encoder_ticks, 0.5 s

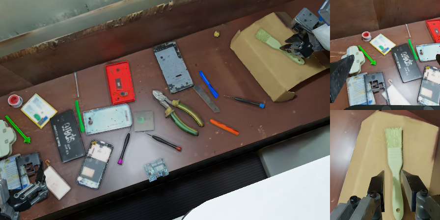R joints -85 1 18 108 65 -30 -10, 387 -380 94, 38 22 -90, 53 -85 1, 23. L joints 119 -72 -71 -135 -24 30 34, 302 325 208, 78 -24 -58, -28 -96 1, 101. Camera 116 59 1029, 22 -8 -97, -35 -94 0
1086,2058,2248,3279,2793,1710,1937,23,3407,1226,1238,510,1773,2388,2433,101

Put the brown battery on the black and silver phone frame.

1211,2172,2195,3350,2660,1578,1896,67,3407,1226,1238,510,1773,2388,2433,101
